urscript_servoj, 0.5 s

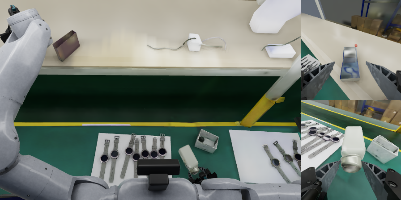R joints -76 1 -11 -132 34 -22 -49, 202 -229 80, 78 23 -58, 39 -91 16, 52. L joints 111 46 -126 -74 -162 34 66, 540 463 628, 64 53 -56, 64 -77 0, 82. Camera -104 54 1165, 56 -6 -83, -3 -100 5
servoj([-1.3345, 0.0215, -0.1984, -2.3010, 0.5858, -0.3798, -0.8483]) # right
rq_move(95) # right
servoj([1.9295, 0.7989, -2.1907, -1.2835, -2.8337, 0.5955, 1.1536]) # left
rq_move(2) # left

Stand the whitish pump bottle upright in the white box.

servoj([-1.2778, 0.1801, -0.1125, -2.2170, 0.1462, -0.2538, -0.7612]) # right
rq_move(220) # right
rq_move(1) # left
